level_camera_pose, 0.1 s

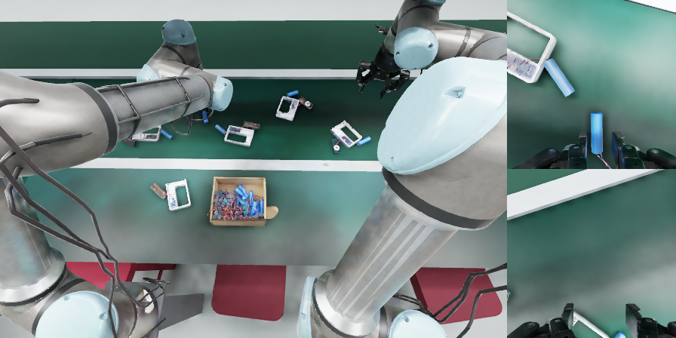R 360 649 566, 0 100 0, 94 0 -33, 60. L -193 738 566, 0 100 -1, -97 0 -23, 30. Camera 766, -2 91 42, 100 2 0
R590662391500600500594500467060 L452684391500600499403500477030

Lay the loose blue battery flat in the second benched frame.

L452690391500600500403500478028
